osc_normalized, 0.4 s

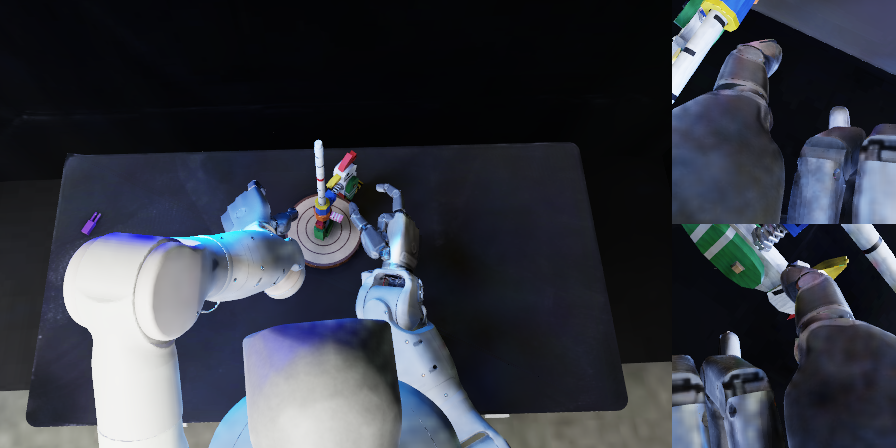R 533 -65 154, 79 55 -27, -57 82 1, 53, tips -53 -63 203, -51 -128 203, -26 -75 100, -5 -78 94, 13 -85 83. L 513 111 180, 40 -26 -88, 56 83 1, 57, tips -50 64 199, -50 131 200, -25 76 99, -4 79 94, 15 84 84. Camera 67 -8 1231, 36 0 -93, -1 -100 -1

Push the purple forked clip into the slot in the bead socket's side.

[0.000, 0.000, 0.000, 0.000, 0.000, 0.000, -0.15, 0.000, 0.000, 0.000, 0.000, 0.000, 0.000, 0.000, 0.000, 0.000, 0.000, 0.000, 0.000, 0.000, 0.000, 0.000, 0.009, 0.147, -0.012, 0.000, 0.000, 0.000, -0.25, 0.000, 0.000, 0.000, 0.000, 0.000, 0.000, 0.000, 0.000, 0.000, 0.000, 0.000, 0.000, 0.000, 0.000, 0.000]
